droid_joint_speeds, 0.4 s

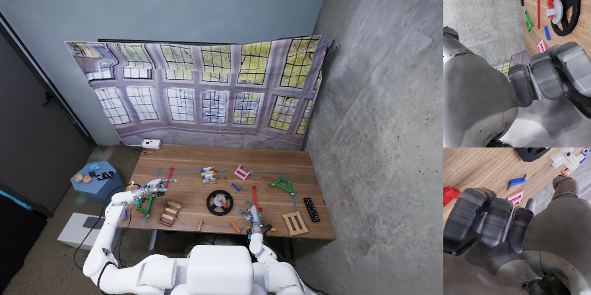R joints -89 -46 -20 -141 8 -29 -40, 414 -124 131, 51 67 -54, -71 68 18, 40, tips -55 -145 233, -52 -193 233, -23 -147 130, -4 -151 127, 16 -156 123. L joints 63 67 0 -81 -61 -1 -57, 451 301 280, -34 -94 -3, 79 -27 -56, 96, tips -80 114 222, -84 228 219, -30 149 127, -9 149 125, 11 154 120. Camera -87 5 1293, 65 0 -76, 2 -100 1

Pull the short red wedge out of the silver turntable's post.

[0.32, 0.58, -0.71, 0.43, -0.70, -0.26, -0.40, 0.59, 0.000, 0.000, 0.000, 0.000, 0.000, 0.000, 0.000, 0.000, 0.000, 0.000, 0.000, 0.000, 0.000, 0.000, 0.000, 0.00, 0.00, 0.00, 0.00, 0.00, 0.00, 0.00, 0.00, 0.000, 0.000, 0.000, 0.000, 0.000, 0.000, 0.000, 0.000, 0.000, 0.000, 0.000, 0.000, 0.000, 0.000, 0.000]
